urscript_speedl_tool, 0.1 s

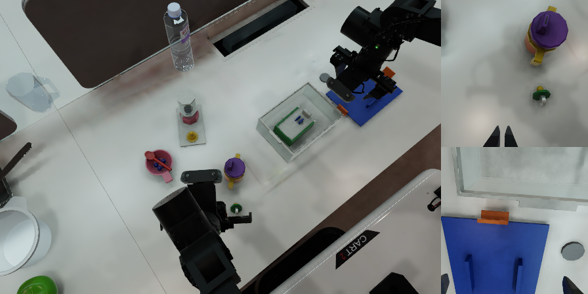R 352 666 439, 5 100 3, -66 2 75, 86. L -22 624 108, 5 87 48, 100 -8 4, 5. Camera 772, 0 93 37, 100 0 0

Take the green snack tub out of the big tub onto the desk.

speedl(in_tool([0.227, 0.055, -0.055, -0.04, -0.20, -0.04]), a=5) # right
rq_move(18) # right
speedl(in_tool([-0.101, -0.133, -0.084, 0.39, -0.10, -0.67]), a=5) # left
rq_move(243) # left
